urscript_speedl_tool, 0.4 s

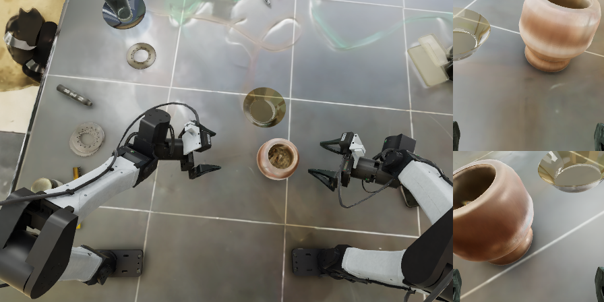R 279 686 139, -82 46 34, 50 27 83, 98. L -18 685 159, 89 44 8, 15 -13 -98, 98. Camera 772, 3 97 22, 100 -3 0

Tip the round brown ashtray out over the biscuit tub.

speedl(in_tool([-0.091, -0.088, 0.025, 0.04, 0.19, -0.29]), a=5) # right
rq_move(0) # right
speedl(in_tool([-0.022, -0.015, 0.137, -0.39, 0.14, 0.30]), a=5) # left
rq_move(0) # left
